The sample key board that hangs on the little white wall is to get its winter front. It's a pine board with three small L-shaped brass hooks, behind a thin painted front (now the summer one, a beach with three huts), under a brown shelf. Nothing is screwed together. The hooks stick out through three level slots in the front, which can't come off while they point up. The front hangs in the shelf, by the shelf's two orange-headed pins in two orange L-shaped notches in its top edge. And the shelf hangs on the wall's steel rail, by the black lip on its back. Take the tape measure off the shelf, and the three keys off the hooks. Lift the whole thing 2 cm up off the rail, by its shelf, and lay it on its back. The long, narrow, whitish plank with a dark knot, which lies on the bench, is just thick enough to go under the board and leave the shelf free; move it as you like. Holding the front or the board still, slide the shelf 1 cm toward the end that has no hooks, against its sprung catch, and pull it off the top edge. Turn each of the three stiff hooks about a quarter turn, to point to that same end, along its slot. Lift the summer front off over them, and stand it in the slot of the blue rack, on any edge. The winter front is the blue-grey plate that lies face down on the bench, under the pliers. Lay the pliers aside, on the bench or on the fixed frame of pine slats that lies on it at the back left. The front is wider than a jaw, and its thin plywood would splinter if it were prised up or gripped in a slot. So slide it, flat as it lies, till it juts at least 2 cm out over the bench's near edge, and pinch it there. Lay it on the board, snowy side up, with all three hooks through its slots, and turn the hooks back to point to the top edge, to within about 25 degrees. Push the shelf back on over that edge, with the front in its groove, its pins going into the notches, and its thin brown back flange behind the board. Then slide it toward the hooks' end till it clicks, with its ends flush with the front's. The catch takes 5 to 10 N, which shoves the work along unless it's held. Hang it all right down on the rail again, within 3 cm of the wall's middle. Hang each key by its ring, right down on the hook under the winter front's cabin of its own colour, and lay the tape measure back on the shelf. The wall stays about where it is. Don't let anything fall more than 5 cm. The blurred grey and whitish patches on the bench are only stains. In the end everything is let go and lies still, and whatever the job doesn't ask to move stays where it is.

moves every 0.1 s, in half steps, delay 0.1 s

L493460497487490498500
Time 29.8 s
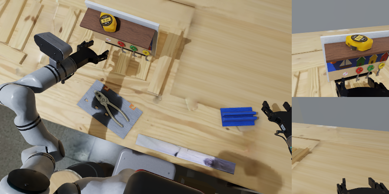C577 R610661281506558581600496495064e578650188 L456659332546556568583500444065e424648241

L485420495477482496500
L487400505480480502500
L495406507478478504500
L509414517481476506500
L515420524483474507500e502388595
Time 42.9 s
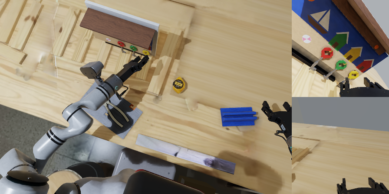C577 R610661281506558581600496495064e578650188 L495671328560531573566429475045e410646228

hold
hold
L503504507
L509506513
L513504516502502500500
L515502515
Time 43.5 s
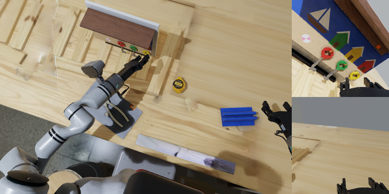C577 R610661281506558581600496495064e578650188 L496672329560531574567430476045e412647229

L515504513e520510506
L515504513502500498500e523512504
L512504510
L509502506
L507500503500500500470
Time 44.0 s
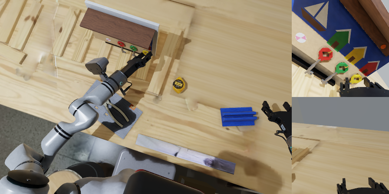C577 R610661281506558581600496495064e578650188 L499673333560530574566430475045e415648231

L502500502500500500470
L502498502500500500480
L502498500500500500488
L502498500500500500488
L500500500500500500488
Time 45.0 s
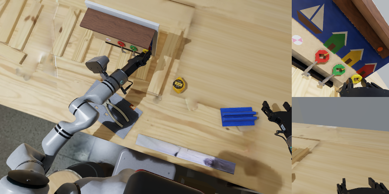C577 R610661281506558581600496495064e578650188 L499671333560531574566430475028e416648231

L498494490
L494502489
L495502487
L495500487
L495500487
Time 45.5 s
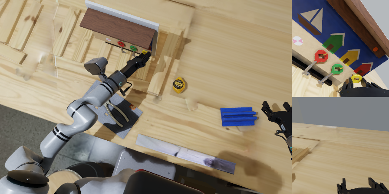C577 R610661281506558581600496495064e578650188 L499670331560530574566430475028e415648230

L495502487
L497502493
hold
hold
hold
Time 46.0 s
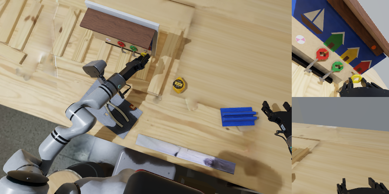C577 R610661281506558581600496495064e578650188 L498670329560530574566430475028e413647229

hold
L478506490492508512490
L454512480486514525490
L439512479484518534490
L439512477482518532490
L439508477484516532490
L438510475484516532490e449404550
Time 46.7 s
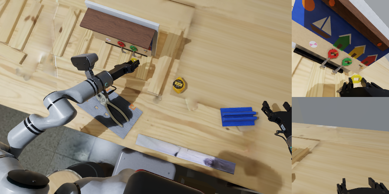C577 R610661281506558581600496495064e578650188 L486673323560553560577442474028e397631239

L438510473482518532490
L436508475482516532490
L434508474482516532490
L434510472482516532490
L432510472481516530490e498444521
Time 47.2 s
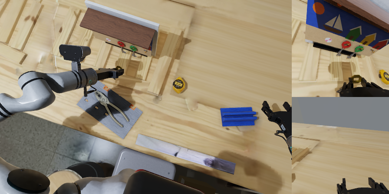C577 R610661281506558581600496495064e578650188 L471676315549577541587460470028e388607250

L433512470481518528490e501458518
L464506480489508516490
L464506482489508516490
L448514471484516523490
L460510481489508516490
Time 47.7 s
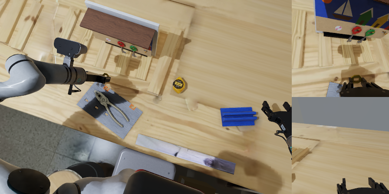C577 R610661281506558581600496495064e578650188 L457679308536590524589475462028e388598254

L462508481488510514490
L447514469482516522490
L459510479487508517490
L464508480489510516490
L446516472484516521490
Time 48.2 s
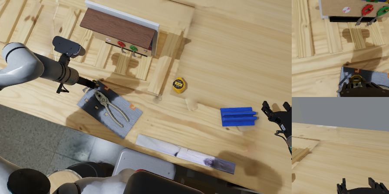C577 R610661281506558581600496495064e578650188 L445682303522597509588484456028e390594258

L459510479487510515490e511506514
L463510476487510515490
L449516469482516522490
L461510477487510517490
L464508480488510514490
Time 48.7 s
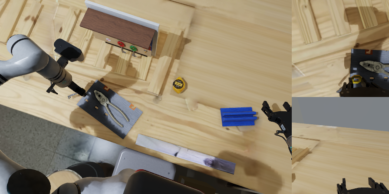C577 R610661281506558581600496495064e578650188 L433686296506600494585492447028e394594262

L446514472483516519490
L459512479487512517490
L463510478487512517490
L450512471481516520490
L461508479487510515490
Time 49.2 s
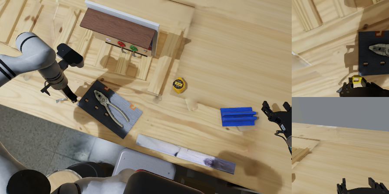C577 R610661281506558581600496495064e578650188 L421689289489598482578497438028e397595266

L468508484488508514490
L462510481487512517490
L463510478487512515490
L479506488491506508490e507518505
L486510492495504505490e507520503
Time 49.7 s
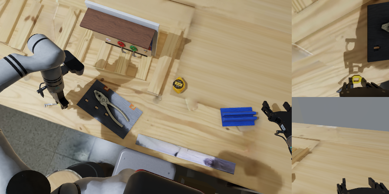C577 R610661281506558581600496495064e578650188 L411691284474593473573500431028e400598269

L486516490495504505490
L486514488493504507490
L491510494495502505490
L500510498
L500512500
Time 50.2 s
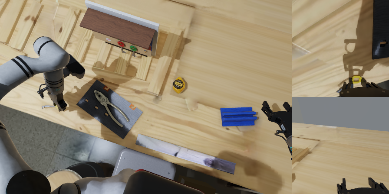C577 R610661281506558581600496495064e578650188 L408694283469590469571500429028e402601270

L502514500
L500514498
L500514498
L500510500
L502504500500502500516
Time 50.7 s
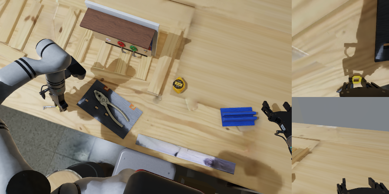C577 R610661281506558581600496495064e578650188 L408697282469590469571500429028e403603270

L502502500500502500516
L502502500500500500513
hold
hold
hold
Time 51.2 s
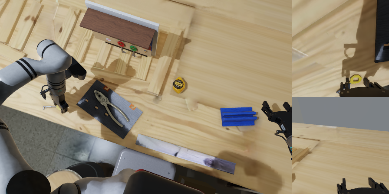C577 R610661281506558581600496495064e578650188 L408697282469590470570500429043e402603270

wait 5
L509480504504498497500
L516458511507494493500
L535464524515488485500
L551482531521482480500
L559490534522482475500
L560490535521482474500
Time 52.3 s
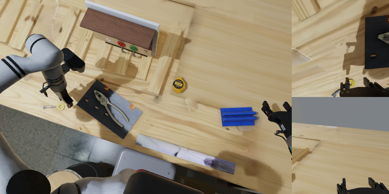C577 R610661281506558581600496495064e578650188 L417691288483596479577499436043e399599267

L560490535521480474500
L560492535522480475500
L534494518512490486500
L534494520512490486500e486514480
L551492531518484478500e481520473
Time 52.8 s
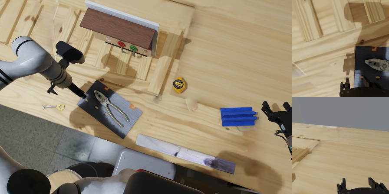C577 R610661281506558581600496495064e578650188 L431689296504600494585493447043e394598262

L561494533521482474500
L557494532521480474500
L558492536521480474500
L555490534519482474500
L555488534519484472500
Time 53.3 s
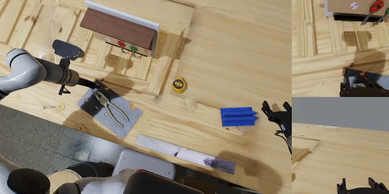C577 R610661281506558581600496495064e578650188 L447687306526595516590482460043e389604254

L555488534519482472500
L553488535519482472500
L553486535521484472500e501558461
L551484533519482470500e506564458
L553484531519482470500
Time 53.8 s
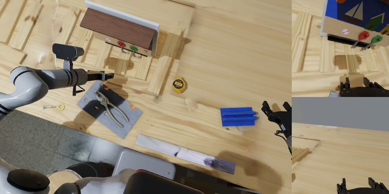C577 R610661281506558581600496495064e578650188 L461683316545581538589465470043e389614246

L549482533519484470500
L547478532518484468500
L543478533518482468500
L542478531516484468500
L526486518509492482500
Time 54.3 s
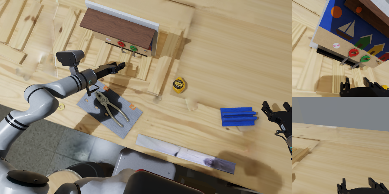C577 R610661281506558581600496495064e578650188 L473678325557558558580446475043e393629236

L521488514509492484500
L522484518511490482500
L523488516508490480500
L512492510506494489500
L509494506504496491500
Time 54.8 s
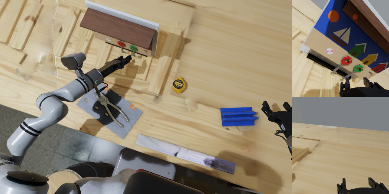C577 R610661281506558581600496495064e578650188 L479674329560544567573436476043e399637231

L510492508506496491500
L512492508506494489500e520518486
L509494506504494491500e518518488
L509494506502496491500
L507494507504496491500
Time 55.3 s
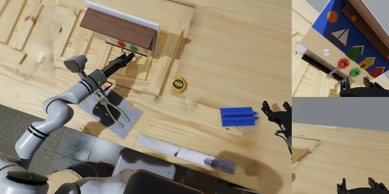C577 R610661281506558581600496495064e578650188 L481672331561536571569432476043e403640228

L510492508504496491500
L507494505503498495500
L502498502
hold
hold
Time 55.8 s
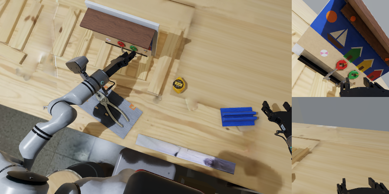C577 R610661281506558581600496495064e578650188 L483671332561531573566429475043e404642228

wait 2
L506502509
L514506518
L518506521
L521506523
L515504515
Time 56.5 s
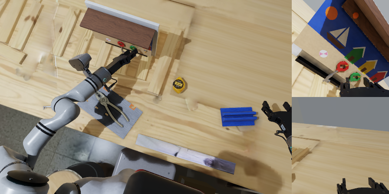C577 R610661281506558581600496495064e578650188 L485673336560531573567430475043e406643231

L510502508
L503500504500500498472
L502498502500500498472
L500500500500500500481
L500500500500500500488
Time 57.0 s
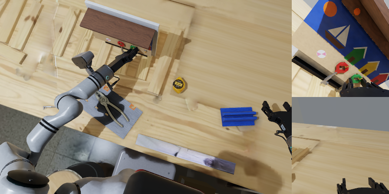C577 R610661281506558581600496495064e578650188 L487673337561531573566429475028e407643233

L500500500500500500488
L498500500500500500488
L500494500
L500486500
L500482500
L500484500
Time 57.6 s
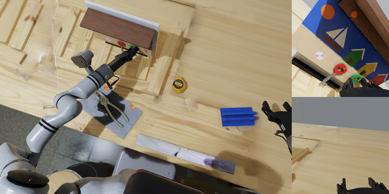C577 R610661281506558581600496495064e578650188 L487671337561531573566429475028e407643233

L499492496
L498498490
L493500487
L495500487
L495500487
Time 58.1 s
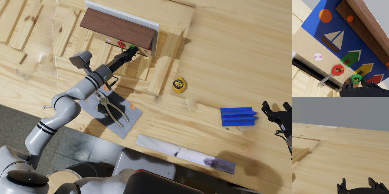C577 R610661281506558581600496495064e578650188 L486670336561530573566429475028e407644231

L495500487
L493502487
L496502491
L497500496
hold
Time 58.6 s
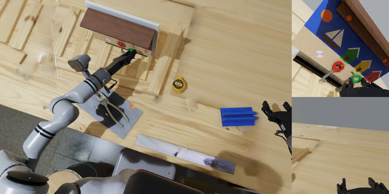C577 R610661281506558581600496495064e578650188 L485670333561531573566429475028e405642229

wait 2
L475506488492508512490
L453512478484516525490
L439512477484518532490
L442510474482518532490
L440510473482518532490
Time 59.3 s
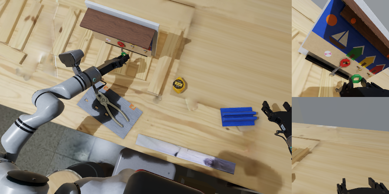C577 R610661281506558581600496495064e578650188 L477672328562548562574438475028e396632234

L440508473483520530490
L438510471481518530490
L436508472481516530490e481438530
L437508469481518530490e489448527
L439512467479518528490
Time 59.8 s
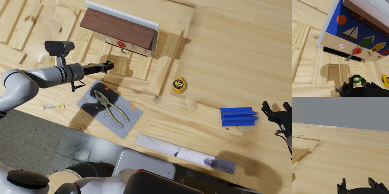C577 R610661281506558581600496495064e578650188 L461675320554573542584455471028e387613242

L437512467481518530490
L437512467481518530490
L462506481489510516490
L462506483489510516490
L447514469484516523490
